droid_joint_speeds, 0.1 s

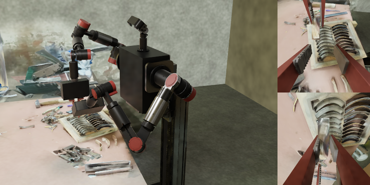R joints 24 105 -14 -67 -60 -82 -15, 421 -44 138, 0 0 -100, -100 -2 0, 16. L joints -129 -81 137 -118 -62 84 14, 408 41 137, -1 -76 -65, -100 1 0, 43. Torso joints 647. Base. Head -9 49. Camera 832 1530 814, -42 -84 -34, -90 44 0

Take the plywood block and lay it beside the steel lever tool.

[0.00, 0.00, 0.00, 0.00, 0.00, 0.00, 0.00, 1.00, -0.15, -0.27, 0.06, 0.13, 0.20, 0.03, -0.18, 0.39, 0.000, 0.000, 0.000, -0.01, 0.00, 0.00]
